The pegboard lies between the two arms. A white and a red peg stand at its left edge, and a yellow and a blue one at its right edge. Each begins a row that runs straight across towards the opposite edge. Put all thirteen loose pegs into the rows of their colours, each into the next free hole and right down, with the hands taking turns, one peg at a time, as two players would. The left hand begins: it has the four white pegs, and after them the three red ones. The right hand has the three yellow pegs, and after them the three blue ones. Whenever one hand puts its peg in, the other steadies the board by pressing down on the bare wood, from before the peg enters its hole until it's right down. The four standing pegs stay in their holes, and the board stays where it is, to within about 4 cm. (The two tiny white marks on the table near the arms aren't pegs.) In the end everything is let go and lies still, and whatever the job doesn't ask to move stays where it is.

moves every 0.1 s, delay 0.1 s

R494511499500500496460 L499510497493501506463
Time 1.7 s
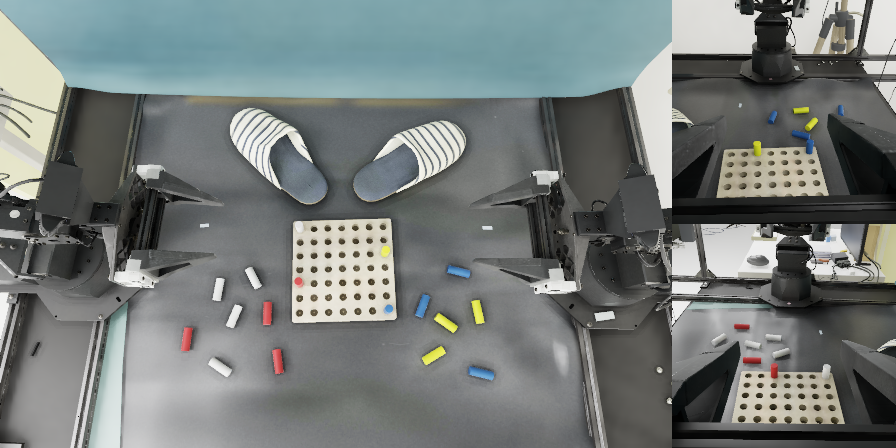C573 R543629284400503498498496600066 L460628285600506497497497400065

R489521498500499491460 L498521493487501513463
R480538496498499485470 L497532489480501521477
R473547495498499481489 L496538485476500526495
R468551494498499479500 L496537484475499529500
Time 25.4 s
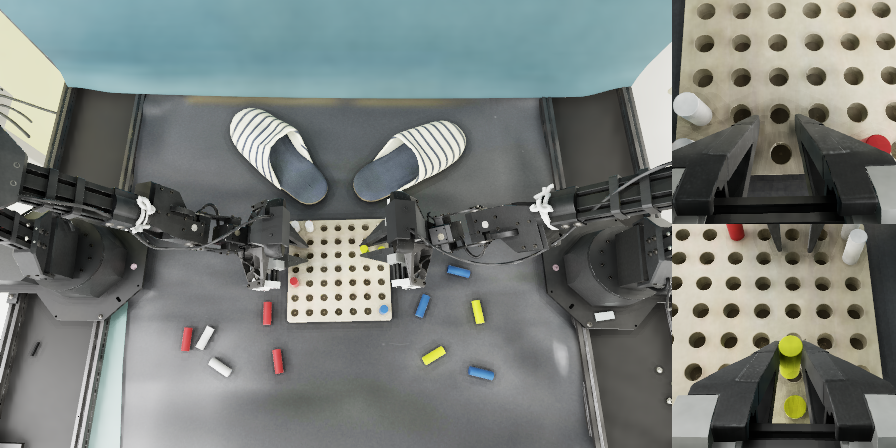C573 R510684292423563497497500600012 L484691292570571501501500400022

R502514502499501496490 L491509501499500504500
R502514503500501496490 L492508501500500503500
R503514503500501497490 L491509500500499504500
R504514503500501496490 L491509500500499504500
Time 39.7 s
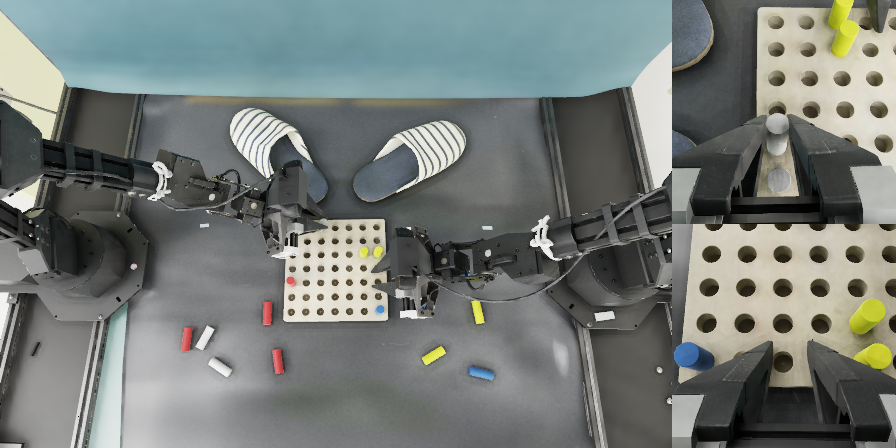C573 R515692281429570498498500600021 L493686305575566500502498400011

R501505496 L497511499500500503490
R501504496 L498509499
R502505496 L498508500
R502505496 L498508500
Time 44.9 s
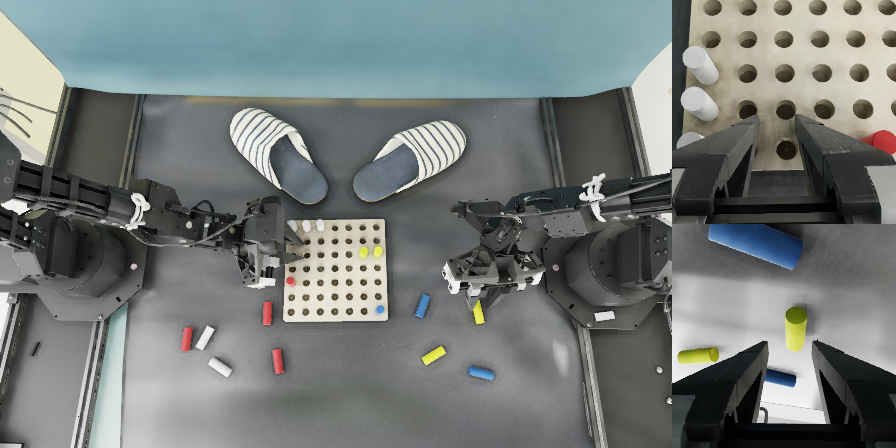C573 R561691270498587451599509513028 L482691293570571501501499400022

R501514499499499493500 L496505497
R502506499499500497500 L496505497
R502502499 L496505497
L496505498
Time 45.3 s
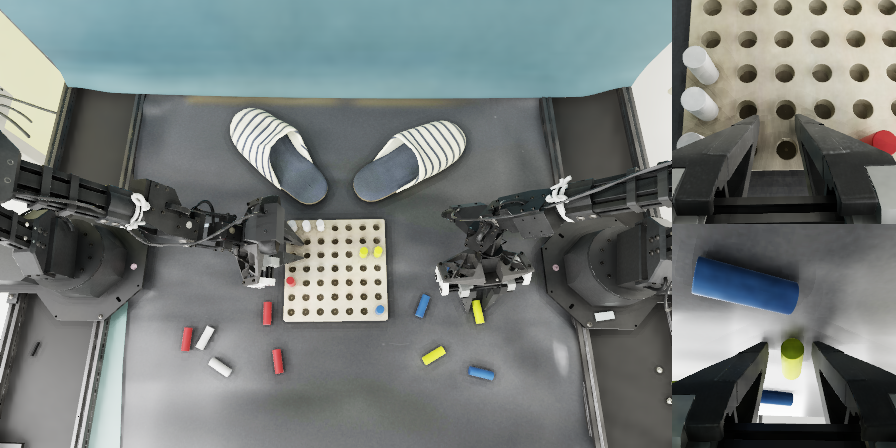C573 R561696270506586450599501513028 L482691293570571501501499400022

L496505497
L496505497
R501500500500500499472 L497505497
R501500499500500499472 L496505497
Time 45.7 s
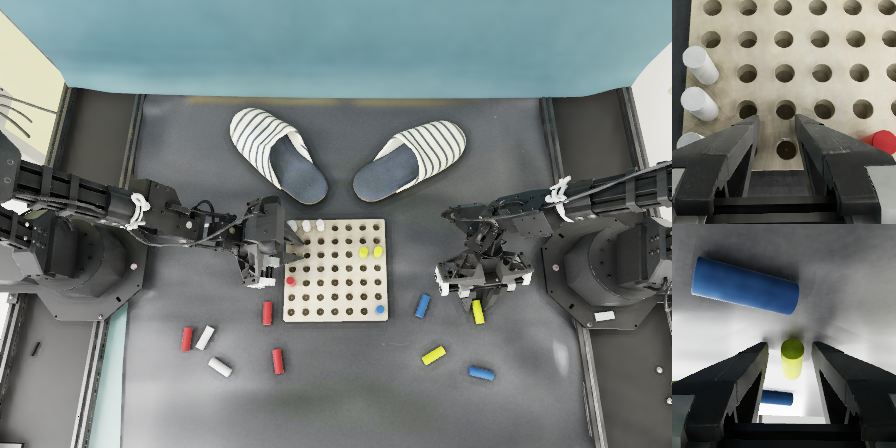C573 R561696269506586450599501514015 L482691293570571501501499400022

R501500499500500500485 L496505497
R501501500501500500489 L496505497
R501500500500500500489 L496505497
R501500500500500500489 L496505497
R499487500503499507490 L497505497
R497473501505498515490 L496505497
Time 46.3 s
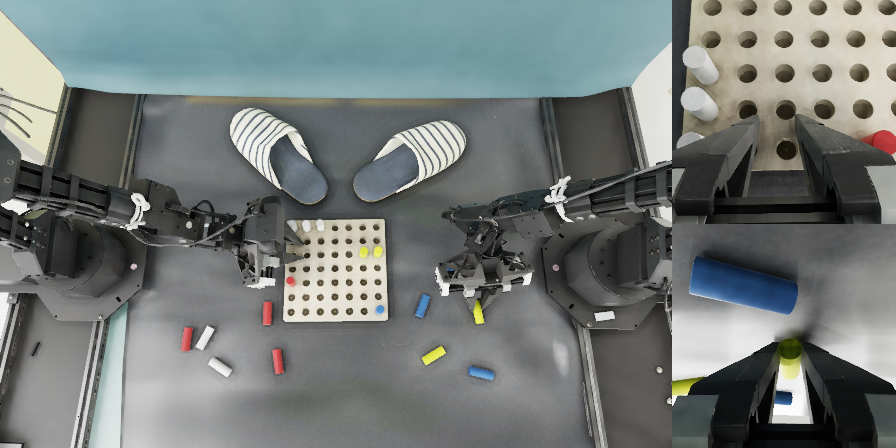C573 R561695270505587451599503514012 L482691293570571501501499400022

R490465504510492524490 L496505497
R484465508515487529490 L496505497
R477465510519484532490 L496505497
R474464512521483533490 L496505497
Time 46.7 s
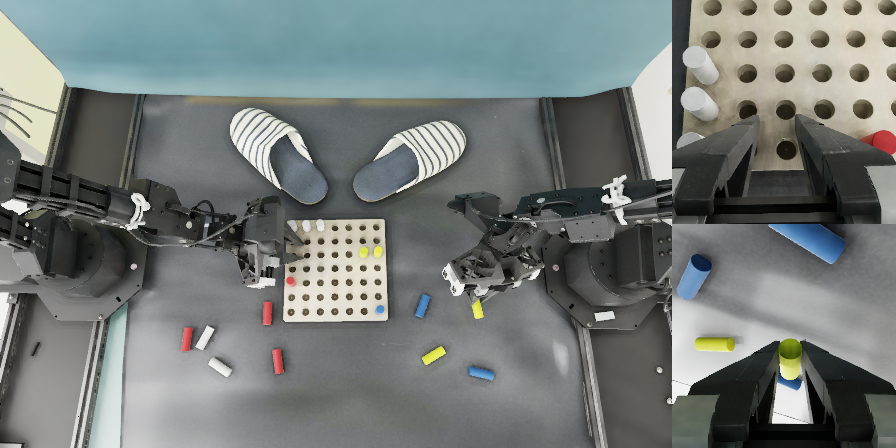C573 R557684271484591462593527525012 L482691293570571501501499400022

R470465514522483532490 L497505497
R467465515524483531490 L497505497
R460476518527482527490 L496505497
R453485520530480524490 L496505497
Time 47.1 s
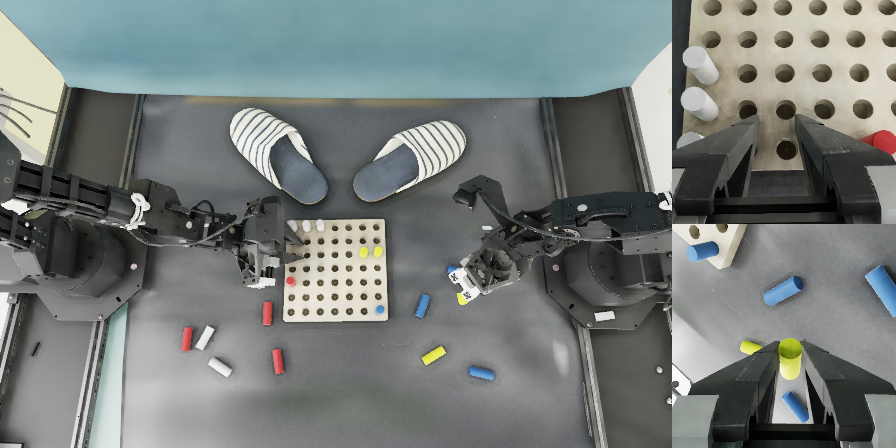C573 R545673277454587482567548557012 L482691293570571501501499400022

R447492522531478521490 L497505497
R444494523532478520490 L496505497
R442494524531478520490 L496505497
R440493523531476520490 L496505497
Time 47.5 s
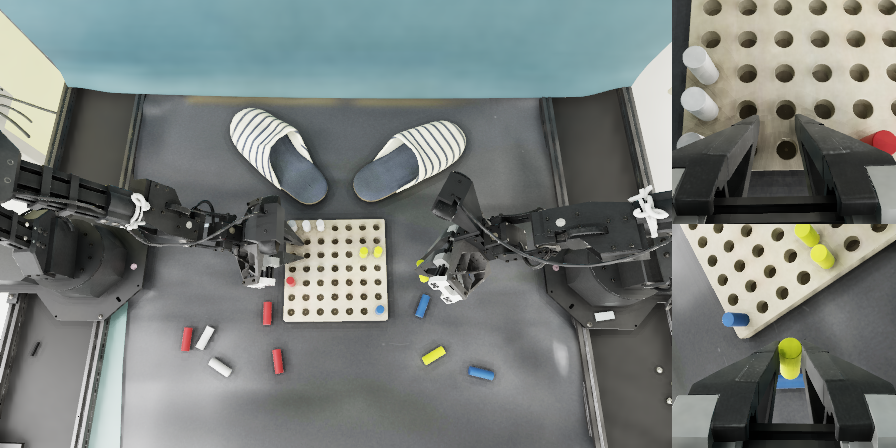C573 R530672283438579497542536584012 L482691293570571501501499400022

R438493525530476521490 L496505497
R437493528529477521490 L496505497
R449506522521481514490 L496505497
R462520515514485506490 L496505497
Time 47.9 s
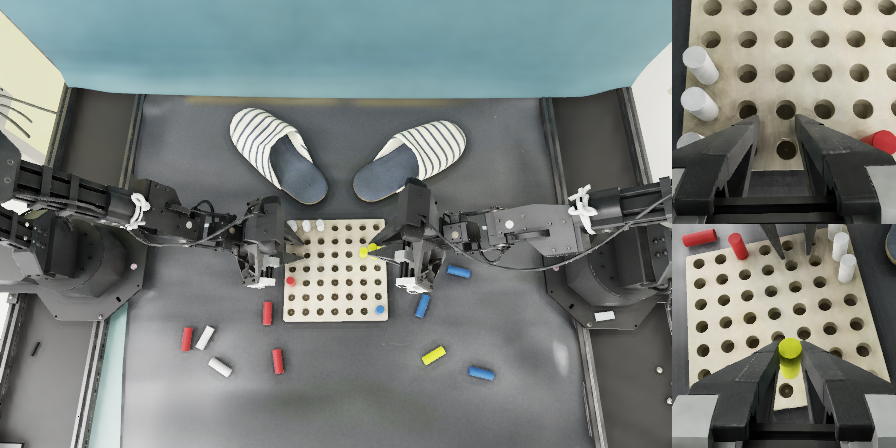C573 R509674292421562502507506600012 L482691293570571501501499400022

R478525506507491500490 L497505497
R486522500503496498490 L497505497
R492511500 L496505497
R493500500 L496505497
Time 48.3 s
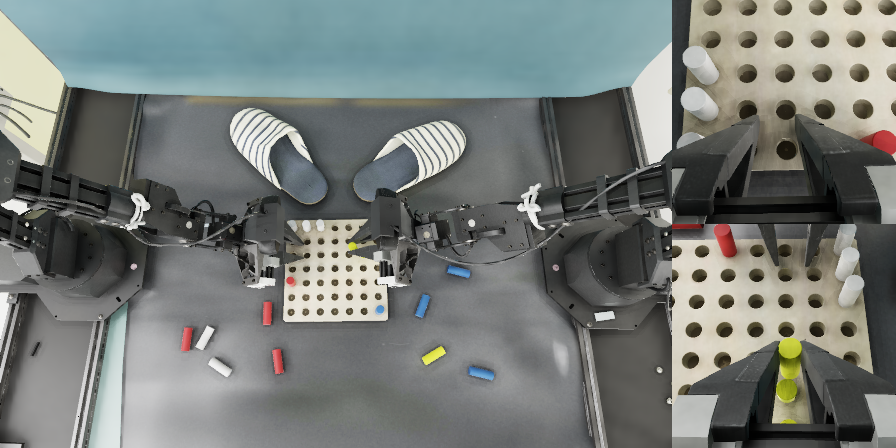C573 R504683293423564499499500600012 L482691293570571501501499400022

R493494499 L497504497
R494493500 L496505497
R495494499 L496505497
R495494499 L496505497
